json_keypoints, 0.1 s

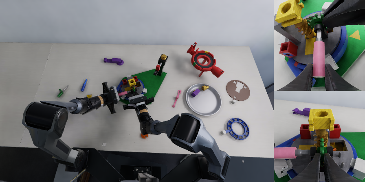R 336 53 74, 89 32 -33, 33 -94 -1, 5. L 325 141 74, 54 -56 -63, -84 -32 -44, 16. Camera -17 24 871, 42 2 -91, 5 -100 0
{"right": {"points": [229.2, 14.7, 113.8, 331.8, 64.5, 74.5, 340.2, 40.9, 74.4]}, "left": {"points": [260.0, 207.7, 150.0, 309.6, 135.1, 66.4, 339.7, 146.6, 81.9]}}

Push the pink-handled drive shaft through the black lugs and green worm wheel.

{"right": {"points": [229.2, 14.7, 113.8, 332.7, 62.1, 74.5, 339.3, 43.3, 74.4]}, "left": {"points": [262.7, 202.9, 149.4, 319.3, 132.4, 69.9, 336.1, 138.8, 78.6]}}
